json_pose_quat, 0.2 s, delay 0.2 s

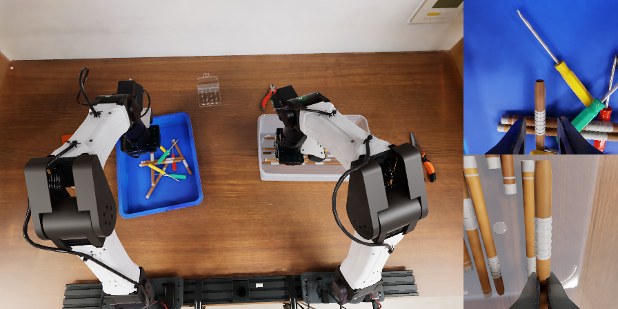R 338 -132 54, -10 4 -99, -99 4 10, 7. L 383 257 50, 3 0 -100, 11 -99 1, 23. Camera 67 30 794, 37 -2 -93, -3 -100 1
{"right": {"position": [0.338, -0.132, 0.054], "rotation": [0.023, 0.691, -0.721, -0.048], "gripper": 0.007}, "left": {"position": [0.383, 0.257, 0.050], "rotation": [0.003, 0.998, 0.056, 0.016], "gripper": 0.023}}

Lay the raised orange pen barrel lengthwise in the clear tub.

{"right": {"position": [0.331, -0.135, 0.034], "rotation": [0.049, 0.689, -0.721, -0.057], "gripper": 0.000}, "left": {"position": [0.380, 0.256, 0.031], "rotation": [0.002, 0.998, 0.056, -0.004]}}
